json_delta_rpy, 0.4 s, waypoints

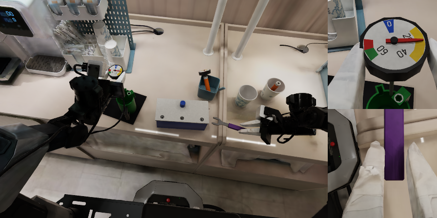R 351 -229 107, 16 70 -70, 97 -23 -2, 16. L 440 227 251, 94 -10 -32, -9 -99 5, 50. Camera 69 30 762, 45 4 -89, 10 -100 0

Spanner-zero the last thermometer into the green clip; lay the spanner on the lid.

{"right": {"position": {"x": 0.0, "y": -0.1, "z": -0.1}, "grip": 0.00}, "left": {"position": {"x": 3.4, "y": 3.4, "z": -4.3}, "rotation": {"roll": 0.0, "pitch": -1.1, "yaw": 1.5}, "grip": 0.08}}
